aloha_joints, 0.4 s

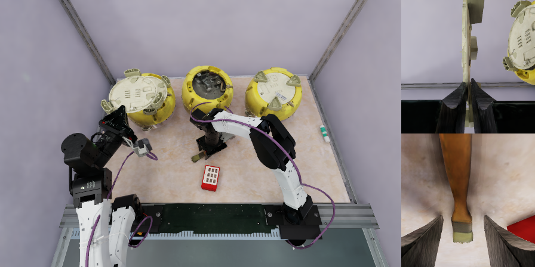R joints 47 128 95 -57 0 105, 269 32 13, -1 1 -100, -85 -52 1, 49. L joints 11 29 40 -11 38 90, 261 278 362, 89 -45 -1, 0 1 -100, 4. Camera -109 19 852, 50 3 -87, 1 -100 -4
[0.196, 0.504, 0.704, -0.194, 0.670, 1.576, 0.04, 0.812, 2.238, 1.660, -0.999, -0.002, 1.838, 0.54]

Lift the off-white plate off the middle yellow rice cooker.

[0.250, 0.561, 0.793, -0.225, 0.735, 1.012, 0.00, 0.815, 2.213, 1.711, -1.080, 0.017, 1.849, 0.55]
